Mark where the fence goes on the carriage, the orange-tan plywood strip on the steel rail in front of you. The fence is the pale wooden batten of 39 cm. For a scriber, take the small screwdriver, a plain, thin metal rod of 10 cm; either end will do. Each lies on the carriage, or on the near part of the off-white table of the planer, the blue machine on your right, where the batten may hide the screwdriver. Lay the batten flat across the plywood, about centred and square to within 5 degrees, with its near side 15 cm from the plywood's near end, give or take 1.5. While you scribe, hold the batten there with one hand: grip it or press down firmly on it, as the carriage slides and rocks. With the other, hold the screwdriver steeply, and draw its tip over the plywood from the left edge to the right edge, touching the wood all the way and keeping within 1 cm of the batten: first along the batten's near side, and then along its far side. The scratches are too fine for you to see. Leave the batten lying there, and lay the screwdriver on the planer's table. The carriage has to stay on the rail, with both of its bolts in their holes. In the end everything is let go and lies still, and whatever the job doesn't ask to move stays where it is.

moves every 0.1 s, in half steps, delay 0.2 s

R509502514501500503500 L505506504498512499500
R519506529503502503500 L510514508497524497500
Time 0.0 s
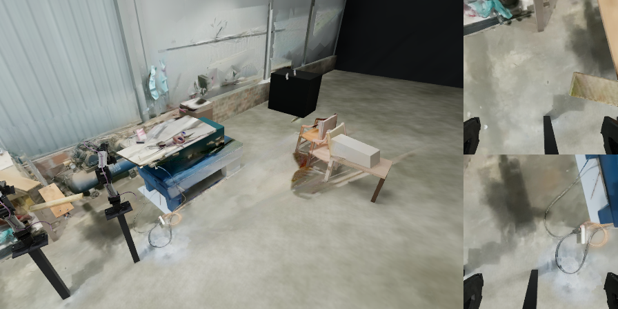C532 R223803680475589539582499557090 L075803580474589538582499558090

R538512562505502508489 L523530519494552493500
R549520590508500514489 L533546530489574489500
R561524615513498518484 L544558536489594485500
R560524628516494519490 L551562539491606484500
R560518634522492521485 L560562540498614484500
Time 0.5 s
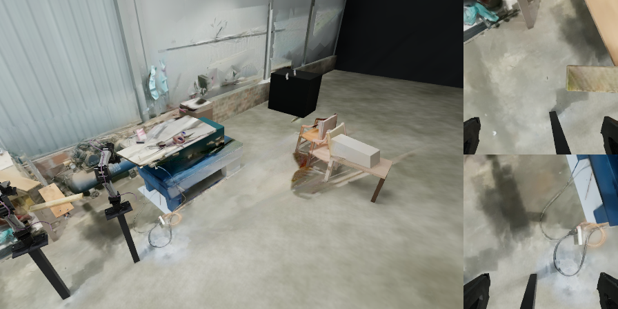C532 R232806690475588541586501550077 L078807583485591539593500537090

R560514641526490521490 L564560540505618482500
R563502644531490518485 L568558541515618482500
R563492648537492516490 L570556542523618479500
R565490649539492515485 L572556541533616476500
R566492647540494513490 L573556543540614473500
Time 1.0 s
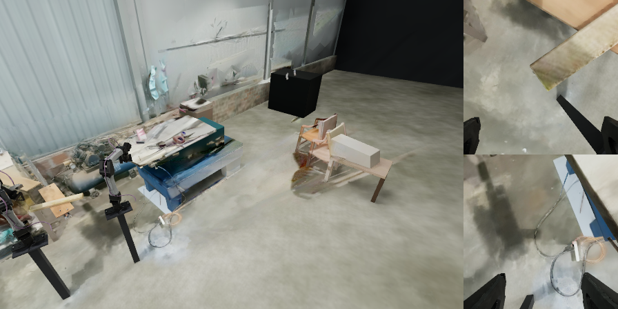C532 R248815716468582548588507547053 L085820590518592535596492472090

R564494640539494511487 L574554541547606471500
R561492631538496508492 L572548541552600471500
R544486603532494506492 L563532533547580473500
R532480579528494506500 L553518524539562476500
R513476546520494503500 L541500511527538480500
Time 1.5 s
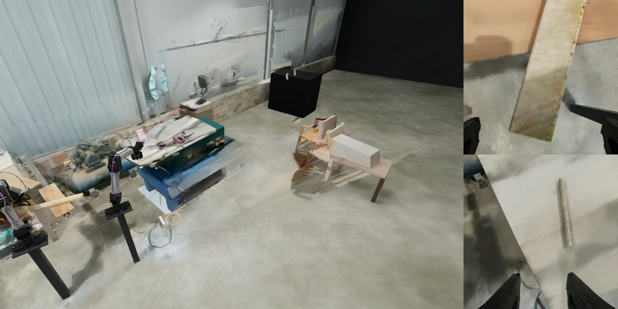C532 R264820742465571561589505546033 L094834598551581529557494418090

R503476527516494504500 L531490503515520482500
R497480514510494502500 L526484499508508484500
R498482512507494503500 L522486498502504484500
R498484510507496503500 L522486498499500485500
R496488509506496502500 L520488497498500484500
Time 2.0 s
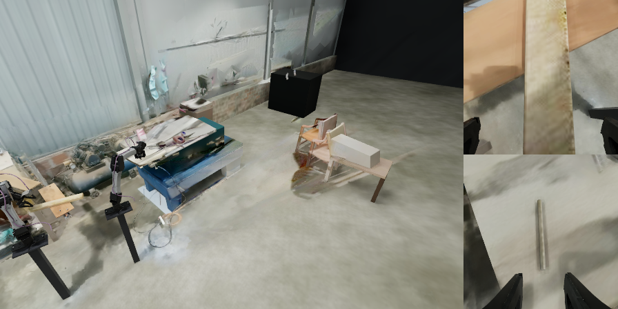C532 R267819749464566566589502546030 L097837600559575528538505407090

R498494506 L518490498499500487500
R500496504 L513492499499500491500
L506494500
L502496501
hold
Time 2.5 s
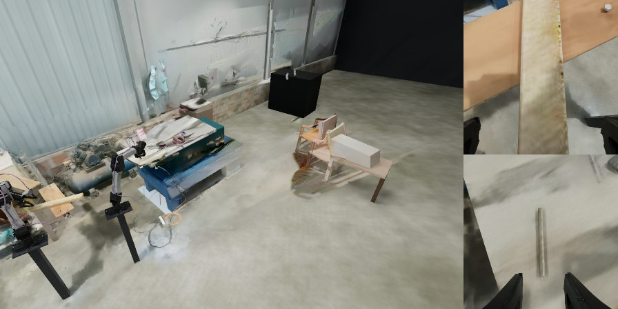C532 R266818750462563567588502548030 L099836600564571527537502407090

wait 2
R495514507
R492528514500498500500
R486556527
R478580534499496502500
R479586526 L500516506500498504500
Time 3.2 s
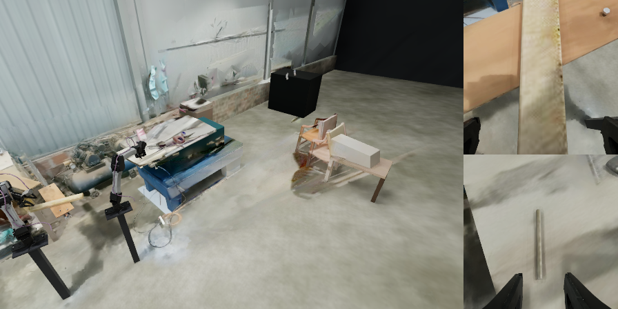C532 R267819751462563568588501548030 L100836600565571527537502407090

R478576517 L500530511500496506500
R485550507 L506554513499496508500
R490530505 L511570511497496507500
R490524503 L508570507497496507500
R489528500 L502564507500498506500
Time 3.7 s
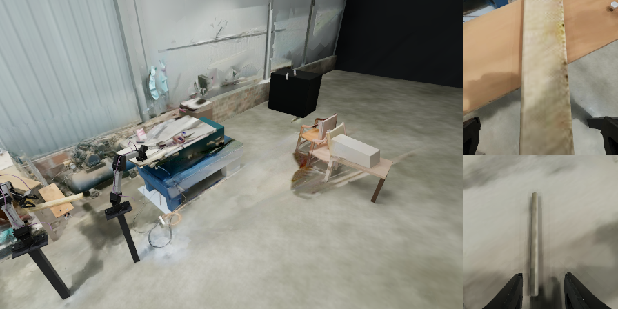C532 R265832755460563567587502550030 L101840601564572527537502407090

R490530498 L499558502
R488532498 L500556496497498503500
R488526498497500501488 L502544494495498502476
R489524496495500502488 L499530497496498500476
R489520496495500502493 L499520497495498502487
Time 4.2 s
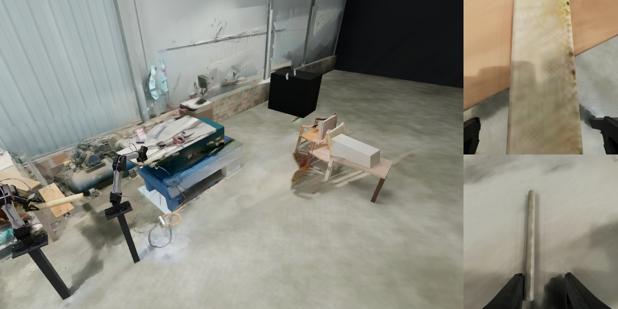C532 R265834756461562568587500550027 L103849602563572528537503407084

R489520496 L498518495
R489520496 L500516494
R489520496 L501516492
R490520494495500502482 L501516492496500500476
R490520492493500502482 L500512494496500500476
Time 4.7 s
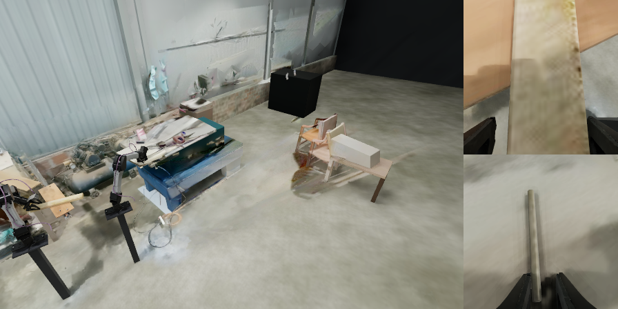C532 R265834756461561568587500550018 L103851602563573528538503408066

R497520492493502502494 L499506497497500501488
R499520491491502501495 L499506497497500501489
R499520491492502499495 L499506497497500501489
R499518491492502499495 L499506497497500501489
R499504491494502500495 L499494497501500498490
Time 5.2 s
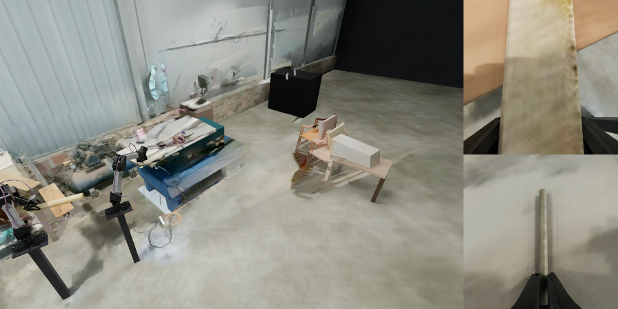C532 R264834756460560569586500551006 L103852602563573527538502408054

R497488490497500503495 L499480497
R497458490500500504495 L499456497503500493490
R499428491506500507495 L501430498505500487490
R498412493508500507495 L502418501506502485490
R500400494512500507495 L508412501510500480490
R501402498518500505495 L515424501510498478490
R502402505521498502495 L522438500510498478490
R502402507523498500495 L520446503510496480490
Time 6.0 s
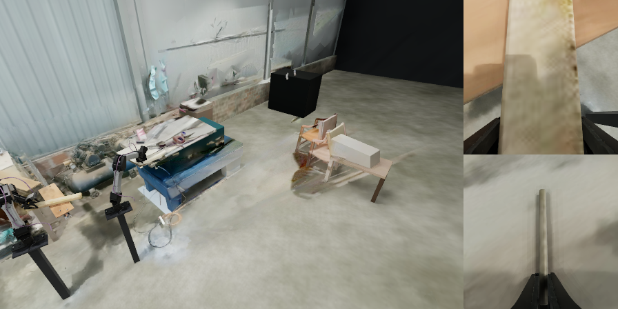C532 R263834755459563566587506549006 L101847601562574525536501407054

R503402508523498500495 L519448507512496481490
R505402508526498499495 L515450510513494483490
R505402510526496499495 L515450510513494483490
R503408510524496499495 L515452510513494483490
R501430509520496499495 L517456511513494483490
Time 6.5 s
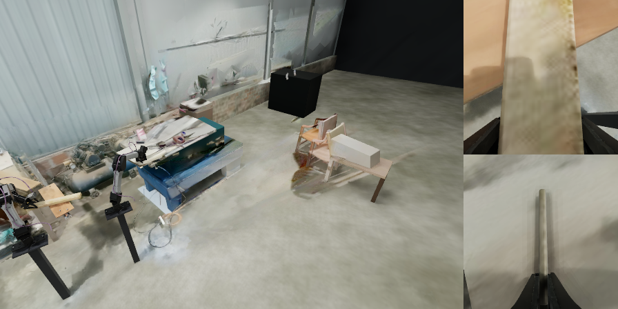C532 R263832754458562566587507549006 L101846600564574523535499406054

R503470503509498499495 L517462511512496485490
R506502502 L515470512511496487490
R507516503 L511476511509496493490
R505516504 L505484508508496497490
R503516503 L502490505
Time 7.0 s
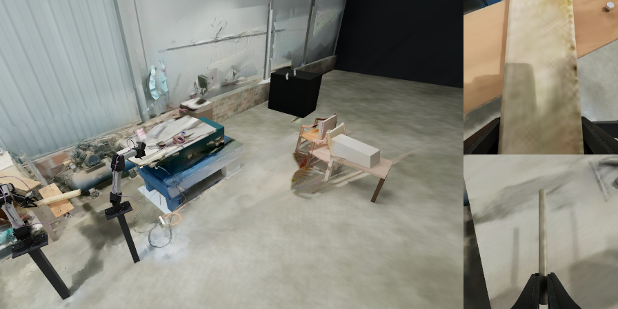C532 R263820755457555571586502551006 L103842601568569526537499407054

R500516504
R500516504 L499504502
R501516503 L498506499
R501514503 L498506499
R501510503 L498506499
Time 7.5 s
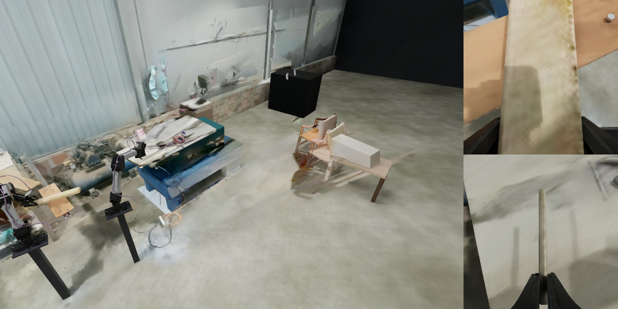C532 R263820755457555571586502551006 L103839602568567529538502407054

R501508503 L498506499
R502504501 L498506499
L498506499
L498506499
L500506500
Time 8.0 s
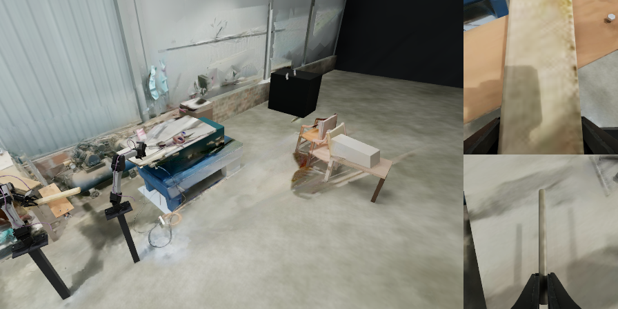C532 R263822755456556571586503551006 L103839602568567529538502407054

L501506498
L501506498
L501504498
hold
hold
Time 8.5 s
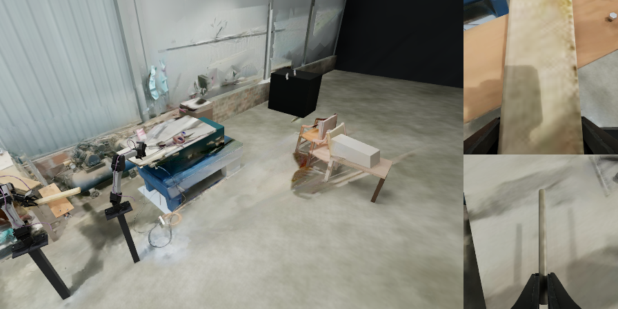C532 R263822756457556571586503551006 L103839602568567529538502408054

R484498485495500502495 L505504493498494499490
R468498471489498506495 L509506488497486501490
R433498434475494514495 L517508479497468503490
R401494400462492522495 L520500476500454506490
R368482370451488526495 L517498477501442509490
R354472356446488529495 L513498483503436508490
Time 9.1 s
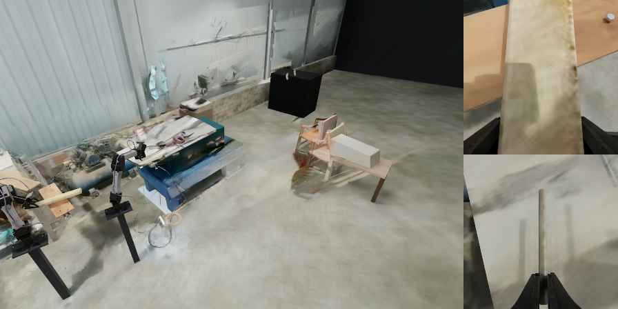C532 R260824752455559567586508551006 L107842597566568532546497411054

R354480345438490528495 L501500498504444506490
R356492340432492527495 L490500509504454506490
R359500337427494523495 L479496522506470507490
R362502334424496518495 L477496526508482507490
R364498334425498510495 L477494526509492510490
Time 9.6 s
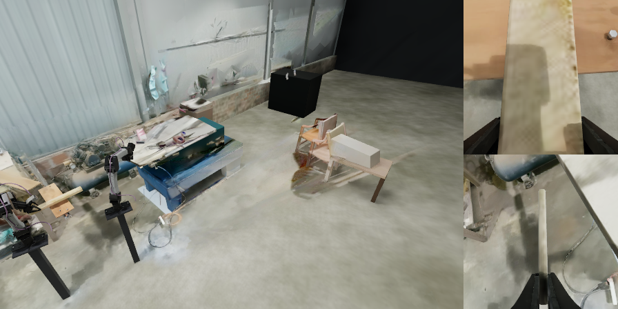C532 R233820729442570543579533552006 L113843590552571548571494430054

R369496334426500504495 L479494522510498512490
R375496334427502496495 L481494521510500512490
R383496335427504489495 L481494521510500512490
R392494345433506485495 L482494519510500512490
R401486357438508483495 L484494513509500510490
